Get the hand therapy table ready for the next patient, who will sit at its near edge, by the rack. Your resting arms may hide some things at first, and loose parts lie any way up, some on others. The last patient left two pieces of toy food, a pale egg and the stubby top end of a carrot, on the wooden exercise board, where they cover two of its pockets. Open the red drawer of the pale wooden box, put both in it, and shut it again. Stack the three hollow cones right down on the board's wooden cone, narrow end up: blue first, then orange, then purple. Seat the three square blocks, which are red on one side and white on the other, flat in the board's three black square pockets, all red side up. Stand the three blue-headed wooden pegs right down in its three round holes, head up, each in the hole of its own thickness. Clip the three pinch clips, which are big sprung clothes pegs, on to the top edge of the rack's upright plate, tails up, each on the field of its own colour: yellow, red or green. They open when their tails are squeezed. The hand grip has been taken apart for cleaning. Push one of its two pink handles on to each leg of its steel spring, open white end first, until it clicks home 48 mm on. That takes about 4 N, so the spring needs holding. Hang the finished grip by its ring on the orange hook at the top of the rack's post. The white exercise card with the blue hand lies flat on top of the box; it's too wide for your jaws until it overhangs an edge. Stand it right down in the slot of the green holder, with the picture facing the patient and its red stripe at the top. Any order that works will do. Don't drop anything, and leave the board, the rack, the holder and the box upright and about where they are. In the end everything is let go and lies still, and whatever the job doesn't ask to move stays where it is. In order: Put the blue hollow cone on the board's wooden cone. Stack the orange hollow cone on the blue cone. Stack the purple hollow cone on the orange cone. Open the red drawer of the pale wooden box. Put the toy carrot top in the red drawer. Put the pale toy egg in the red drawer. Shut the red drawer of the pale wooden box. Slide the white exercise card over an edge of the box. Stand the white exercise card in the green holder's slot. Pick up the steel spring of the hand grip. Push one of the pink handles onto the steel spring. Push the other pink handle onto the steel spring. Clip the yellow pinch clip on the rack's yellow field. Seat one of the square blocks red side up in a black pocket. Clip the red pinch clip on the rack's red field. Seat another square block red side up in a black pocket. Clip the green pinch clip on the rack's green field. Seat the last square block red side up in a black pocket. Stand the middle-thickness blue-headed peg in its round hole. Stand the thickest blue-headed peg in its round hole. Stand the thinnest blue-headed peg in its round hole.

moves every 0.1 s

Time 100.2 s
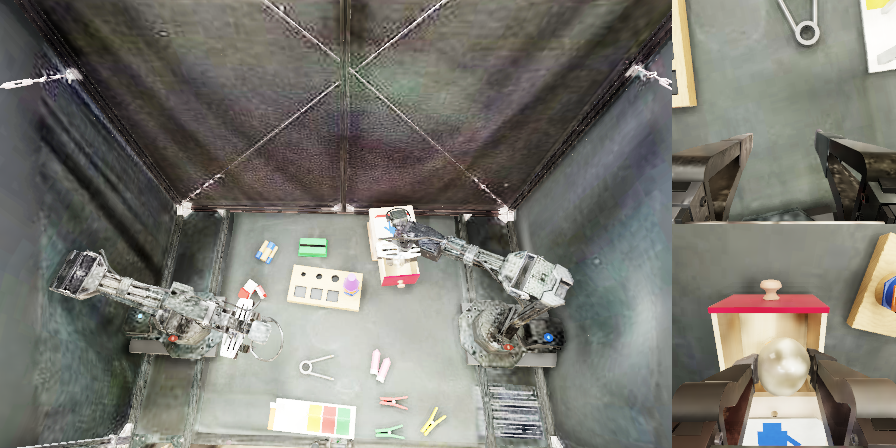C563 R542777355499600500400499492038 L438774299533594492525500597053

R508523502
R507523501
R506522501
R506520501
R506519502
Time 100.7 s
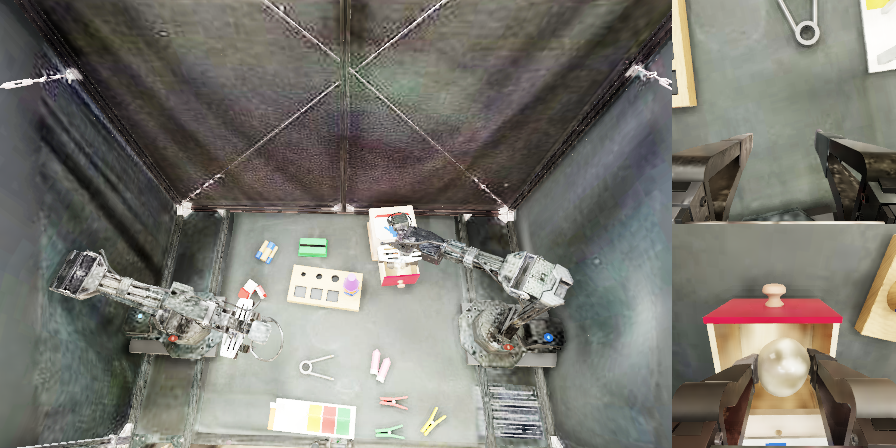C563 R543782354498600500400498492038 L438774299533594492525500597053

R506518502
R506516502
R506516502
R507517501
R506515501
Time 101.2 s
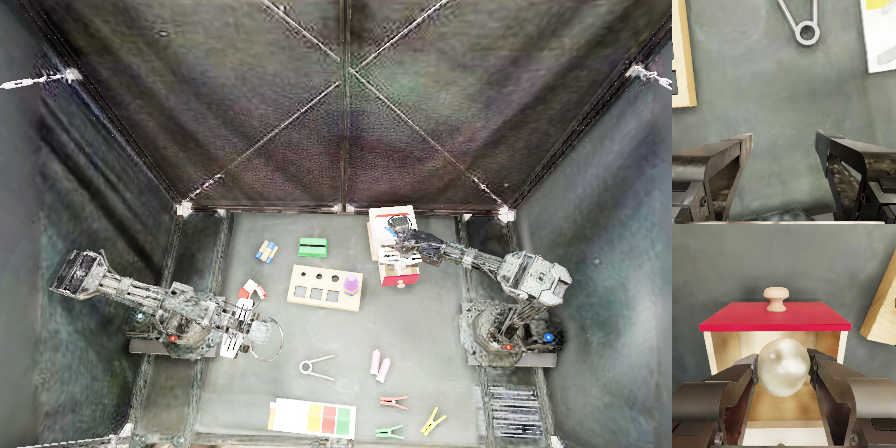C563 R544785353498600500400498492038 L438774299533594492525500597053

R505512502
R504510503
R505509503
R504509502
R505509503
R504508502
